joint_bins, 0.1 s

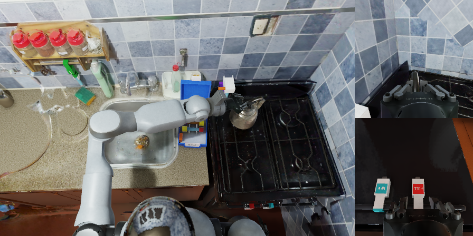R joints 37 -70 -135 99 -153 -28 12, 80 -406 -183, 82 0 -57, 0 100 0, 49. L joints 154 86 -107 -75 -97 10 -1, 535 -378 225, 29 -89 -34, -95 -31 0, 16. Camera 21 -42 1143, 43 1 -90, -3 -100 -2

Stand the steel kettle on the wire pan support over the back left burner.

129 128 128 128 128 129 128 126 128 128 128 128 128 128 129 0
